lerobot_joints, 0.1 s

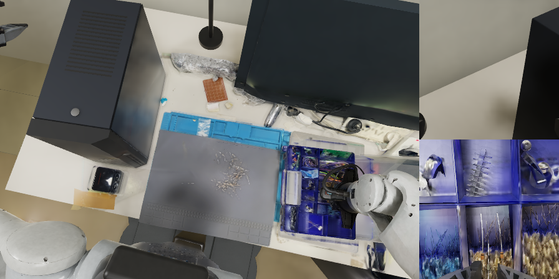R joints -95 37 67 -122 31 9 46, 270 -377 117, 0 1 -100, 100 8 0, 9. L joints 62 -14 -102 -73 -20 46 -81, 456 498 370, 71 -41 -57, -51 -86 -1, 80. Camera 160 -43 910, 23 6 -97, 24 -97 0
{"right_j1.pos": -94.8, "right_j2.pos": 37.1, "right_j3.pos": 66.8, "right_j4.pos": -122.4, "right_j5.pos": 31.5, "right_j6.pos": 8.9, "right_j7.pos": 46.4, "right_grip.pos": 12, "left_j1.pos": 62.0, "left_j2.pos": -13.7, "left_j3.pos": -102.4, "left_j4.pos": -73.5, "left_j5.pos": -19.9, "left_j6.pos": 46.2, "left_j7.pos": -81.1, "left_grip.pos": 100}

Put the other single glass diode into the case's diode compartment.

{"right_j1.pos": -94.9, "right_j2.pos": 36.9, "right_j3.pos": 66.9, "right_j4.pos": -122.3, "right_j5.pos": 31.5, "right_j6.pos": 9.1, "right_j7.pos": 46.3, "right_grip.pos": 8, "left_j1.pos": 62.0, "left_j2.pos": -13.7, "left_j3.pos": -102.4, "left_j4.pos": -73.5, "left_j5.pos": -19.9, "left_j6.pos": 46.2, "left_j7.pos": -81.1, "left_grip.pos": 100}
